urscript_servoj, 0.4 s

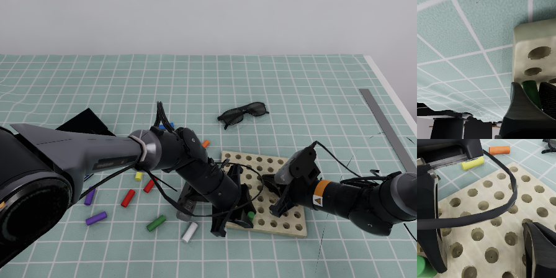R joints 16 109 -28 -37 -46 10, 332 -113 25, 58 60 -55, 72 -70 -1, 0. L joints -42 117 -70 -54 46 -71, 245 -58 31, -20 -60 -78, 95 -31 -1, 22. Camera 25 32 554, 63 -2 -78, -2 -100 2
servoj([0.2722, 1.8960, -0.4909, -0.6428, -0.8069, 0.1737]) # right
rq_move(255) # right
servoj([-0.7311, 2.0402, -1.2218, -0.9437, 0.8010, -1.2370]) # left
rq_move(200) # left

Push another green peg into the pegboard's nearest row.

servoj([0.2737, 1.8919, -0.4909, -0.6539, -0.7786, 0.1870]) # right
servoj([-0.7131, 2.0066, -1.2130, -0.9312, 0.8253, -1.2449]) # left
rq_move(201) # left
